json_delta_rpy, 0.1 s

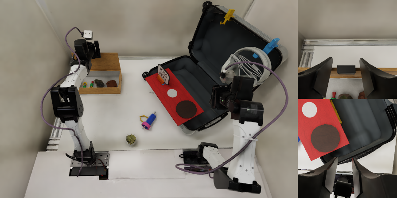R 193 -316 307, 71 2 -71, 3 -100 0, 29. L 603 318 242, 96 1 -27, 1 -100 0, 54. Camera -180 5 950, 52 -2 -86, -2 -100 2

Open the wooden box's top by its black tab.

{"right": {"grip": 0.35}, "left": {"position": {"x": -0.3, "y": 0.6, "z": -0.2}, "grip": 0.64}}
